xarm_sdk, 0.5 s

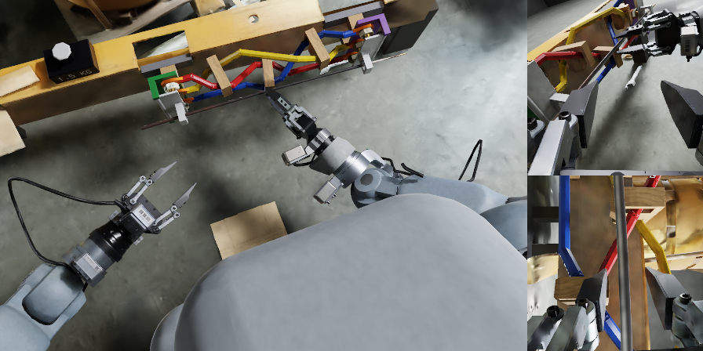R 408 -106 284, 90 43 9, -11 1 99, 34. L 296 109 345, 43 -87 -22, -88 -37 -29, 51. Camera 101 23 1206, 16 -6 -98, -35 -94 0
right.set_servo_cartesian([407.7, -105.5, 283.9, 84.7, 3.3, 115.4])
right.set_gripper_position(287)
left.set_servo_cartesian([295.7, 109.4, 345.3, -126.7, -68.5, -118.9])
left.set_gripper_position(429)

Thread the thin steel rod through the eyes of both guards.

right.set_servo_cartesian([406.5, -105.3, 282.1, 84.8, 3.6, 115.4])
right.set_gripper_position(504)
left.set_servo_cartesian([295.9, 109.4, 345.4, -126.6, -68.5, -118.9])
left.set_gripper_position(423)
